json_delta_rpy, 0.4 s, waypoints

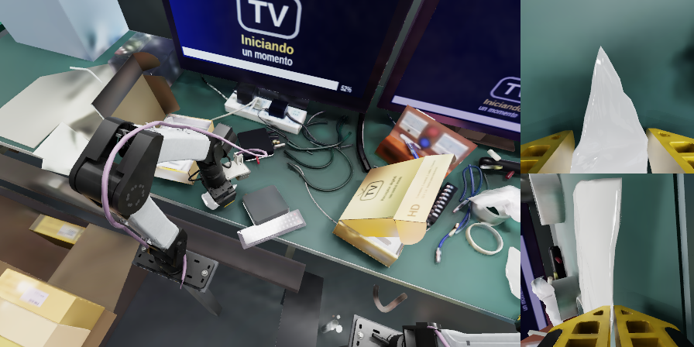R 191 -565 25, 86 -26 -44, -42 13 -90, 2. L 227 255 17, 5 -4 -100, -55 -83 1, 48. Camera -123 -3 750, 52 20 -83, 35 -94 0

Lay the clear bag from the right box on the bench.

{"right": {"position": {"x": -1.8, "y": -1.5, "z": -2.1}, "rotation": {"roll": 0.8, "pitch": 0.6, "yaw": -0.8}, "grip": 0.00}, "left": {"position": {"x": 0.2, "y": 0.3, "z": 0.1}, "grip": 0.06}}
